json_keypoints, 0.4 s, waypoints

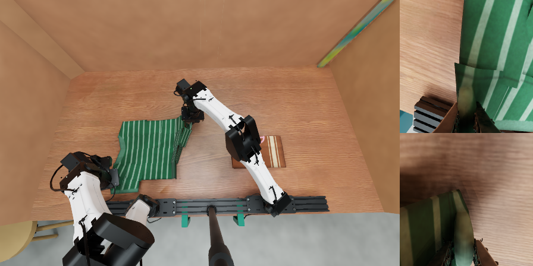R 387 83 41, -9 18 -98, 4 -98 -19, 12. L 105 419 89, -6 21 -98, 24 -94 -22, 11. Camera 67 35 782, 34 0 -94, -3 -100 -2
{"right": {"points": [397.7, 60.5, 158.3, 386.0, 98.1, 43.9, 387.2, 67.2, 37.9]}, "left": {"points": [111.8, 393.8, 206.4, 108.8, 404.6, 85.9, 101.2, 434.1, 92.8]}}

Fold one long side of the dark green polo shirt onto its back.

{"right": {"points": [424.2, 6.4, 145.7, 421.0, 16.2, 25.8, 421.3, -3.8, 25.8]}, "left": {"points": [112.6, 388.4, 150.5, 113.4, 379.2, 30.4, 107.3, 398.3, 30.6]}}
